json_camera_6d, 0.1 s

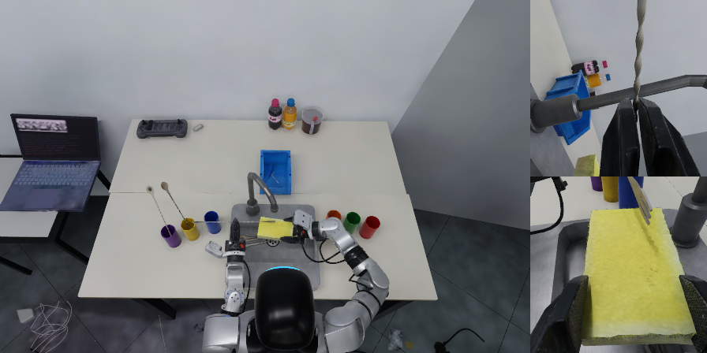R 59 177 1037, -89 11 44, 17 -82 55, 58. L -95 145 994, -4 -91 42, 17 -42 -89, 4. Camera 1086, -1 -54 -84
{"right": {"position": [0.059, 0.177, 1.037], "rotation": [-0.414, -0.564, -0.715, 0.170, -0.819, 0.548], "gripper": 0.058}, "left": {"position": [-0.095, 0.145, 0.994], "rotation": [-0.985, -0.036, -0.167, 0.167, -0.419, -0.893], "gripper": 0.004}}

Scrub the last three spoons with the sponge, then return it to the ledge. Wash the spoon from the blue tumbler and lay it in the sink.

{"right": {"position": [0.059, 0.171, 1.034], "rotation": [-0.405, -0.559, -0.724, 0.185, -0.825, 0.534], "gripper": 0.035}, "left": {"position": [-0.090, 0.148, 0.995], "rotation": [-0.988, -0.049, -0.145, 0.152, -0.423, -0.893], "gripper": 0.000}}
